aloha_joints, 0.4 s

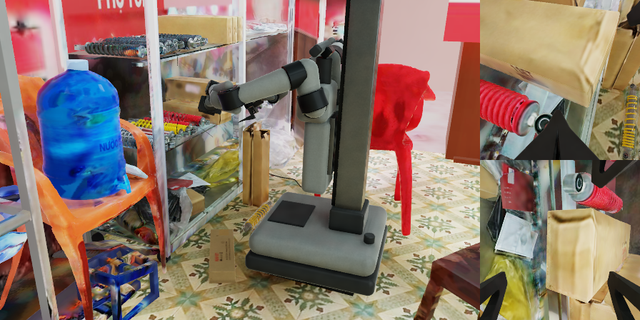R joints -86 82 -100 -121 9 13 3, 430 -240 546, 81 22 -54, 56 -8 82, 89. L joints -68 22 -64 -94 49 30 -18, 507 -149 558, 31 -73 -61, -95 -24 -21, 0. Camera -362 1679 1071, 35 -87 -34, -93 -37 0
[-1.194, 0.390, -1.111, -1.633, 0.850, 0.531, -0.307, 0.00, -1.503, 1.437, -1.752, -2.117, 0.165, 0.232, 0.061, 0.99]

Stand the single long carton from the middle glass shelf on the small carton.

[-1.194, 0.390, -1.111, -1.633, 0.851, 0.532, -0.308, 0.00, -1.501, 1.418, -1.737, -2.128, 0.192, 0.241, 0.064, 1.00]
